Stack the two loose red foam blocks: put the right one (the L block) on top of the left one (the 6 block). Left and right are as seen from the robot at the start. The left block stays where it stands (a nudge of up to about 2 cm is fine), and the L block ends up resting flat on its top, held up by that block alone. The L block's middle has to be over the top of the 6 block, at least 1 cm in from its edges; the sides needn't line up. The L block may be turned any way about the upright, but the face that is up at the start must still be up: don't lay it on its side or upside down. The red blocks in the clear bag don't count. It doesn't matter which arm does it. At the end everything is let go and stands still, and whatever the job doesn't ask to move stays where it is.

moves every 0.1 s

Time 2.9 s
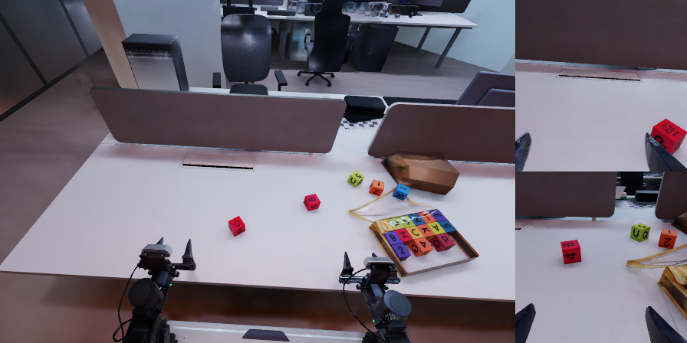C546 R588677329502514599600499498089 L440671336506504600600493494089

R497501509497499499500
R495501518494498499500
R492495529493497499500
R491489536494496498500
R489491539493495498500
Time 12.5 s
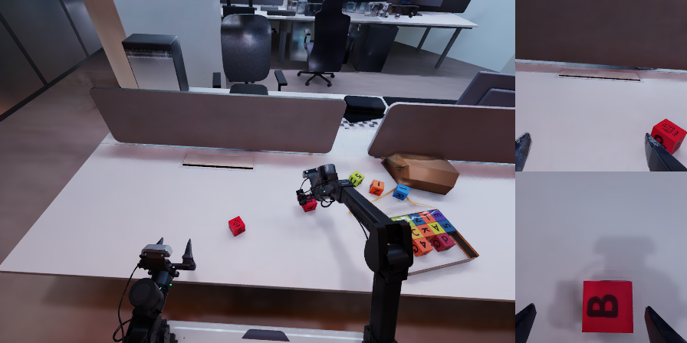C546 R561693400482583553595501532088 L440671336506504600600493494089

R512513504500501499500
R506522502
R502527501
R500526500
R500515501
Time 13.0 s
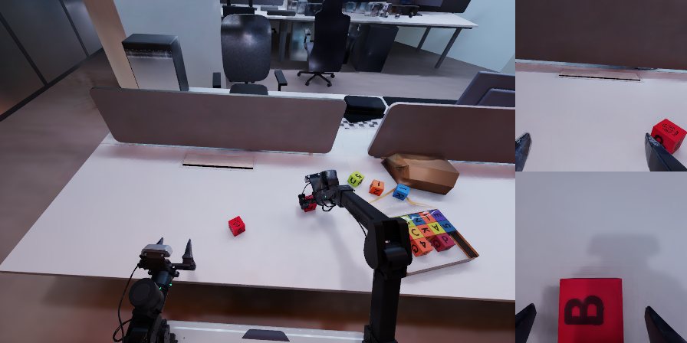C546 R563701400483583553595501530088 L440671336506504600600493494089

R500512502
R500512502
R500515500
R500514499
R500512500
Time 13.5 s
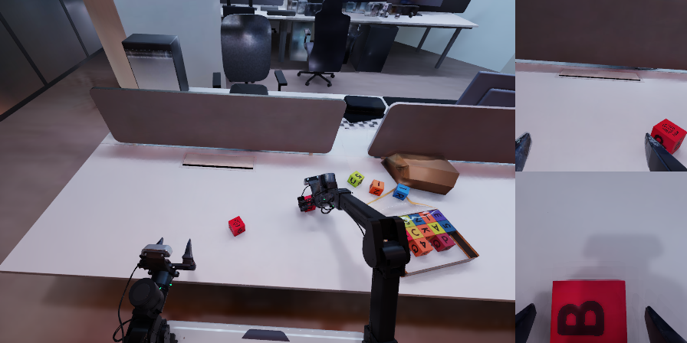C546 R563705400483583553595501530088 L440671336506504600600493494089

R500511500
R500512500
R501511500
R501508500500500500460
R501505500500500500460
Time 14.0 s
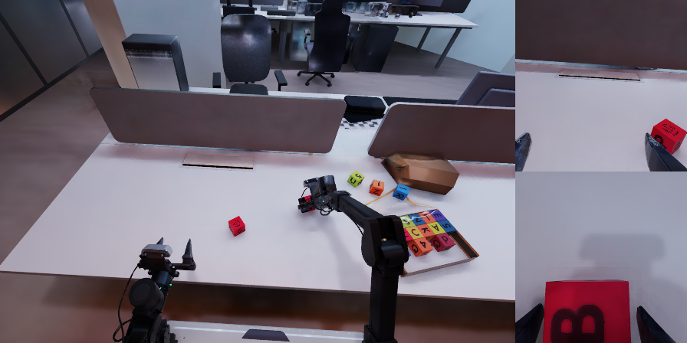C546 R563708400483583553595500530065 L440671336506504600600493494089

R500504500500499500460
R499504499500499500460
R499504499500499499460
R500504499500500499460
R501503499500500499460
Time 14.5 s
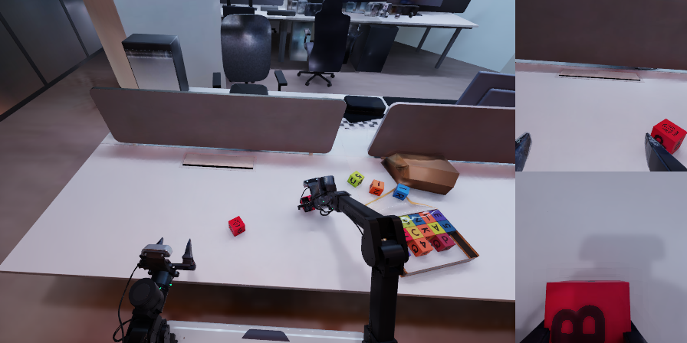C546 R563708400482583554595500531044 L440671336506504600600493494089

R501503500
R501502500
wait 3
R500496499
R500490499
R495478497500499500490
R490465495500498500490
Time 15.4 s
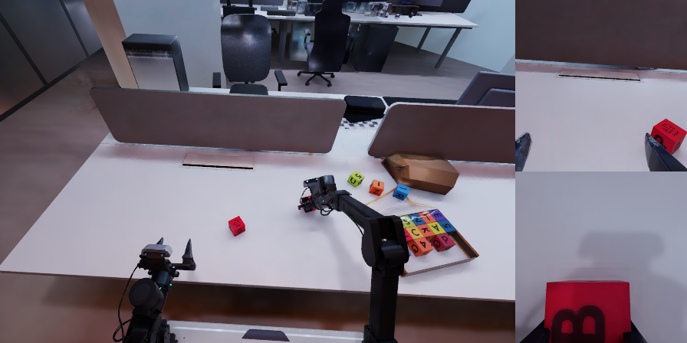C546 R563706399483584552595500531044 L440671336506504600600493494089

R480459494501497501490
R474460492502497501490
R470469488500497501490
R468474486500497501490
R467477486
